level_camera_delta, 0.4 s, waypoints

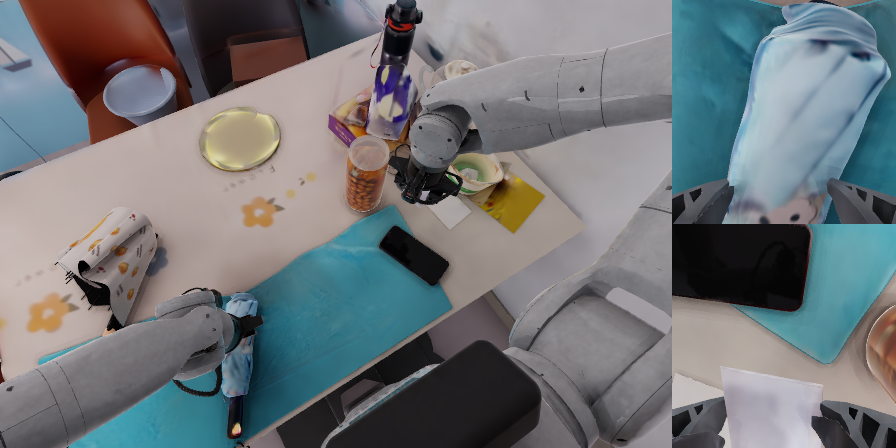R 183 632 366, 5 100 4, -84 2 54, 44. L -215 719 75, -6 99 10, 94 2 34, 45. Camera 786, 0 91 42, 100 0 0

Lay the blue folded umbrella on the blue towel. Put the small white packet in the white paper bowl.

R612497578497503503494 L501483484499511499523
